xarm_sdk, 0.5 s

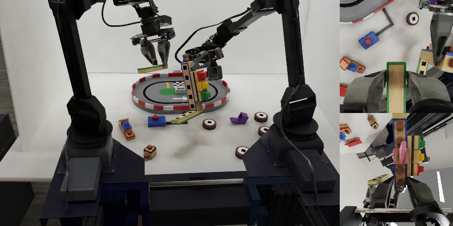R 225 -12 271, -78 61 -13, -61 -70 38, 31. L 257 83 270, -17 -24 -95, -50 -81 30, 31. Camera -723 124 713, 84 -6 -55, -7 -100 0
right.set_servo_cartesian([225.5, -11.9, 270.9, 109.3, 66.0, -110.1])
right.set_gripper_position(391)
left.set_servo_cartesian([256.9, 83.2, 269.9, 162.6, 1.1, -32.2])
left.set_gripper_position(387)

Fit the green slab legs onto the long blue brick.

right.set_servo_cartesian([227.0, 0.8, 226.6, 96.9, 64.3, -120.6])
right.set_gripper_position(0)
left.set_servo_cartesian([243.6, 20.3, 284.6, 155.5, -2.7, -38.5])
left.set_gripper_position(0)
